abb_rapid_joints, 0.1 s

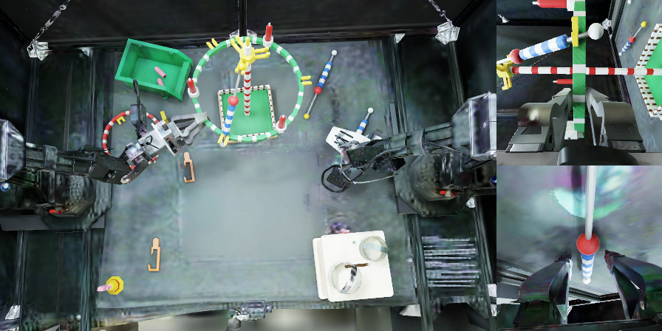R joints -8 3 55 -36 47 -36, 117 -292 21, 40 -25 -88, 53 85 0, 37. L joints 4 -3 65 -33 -68 -75, 133 104 193, 56 -83 1, -1 -1 -100, 14. Camera -165 19 1052, 21 -1 -98, -4 -100 0
T_ROB_R: MoveAbsJ [-7.9,3.2,55.5,-35.6,46.6,-35.9], vmax, fine, tool0;
T_ROB_R: g_MoveTo 36.5;
T_ROB_L: MoveAbsJ [3.6,-3.3,65.1,-33.4,-67.6,-75.2], vmax, fine, tool0;
T_ROB_L: g_MoveTo 13.9;

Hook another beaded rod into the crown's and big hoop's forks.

T_ROB_R: MoveAbsJ [-8.6,4.1,56.0,-37.0,45.2,-34.5], vmax, fine, tool0;
T_ROB_R: g_MoveTo 38.0;
T_ROB_L: g_MoveTo 0.0;
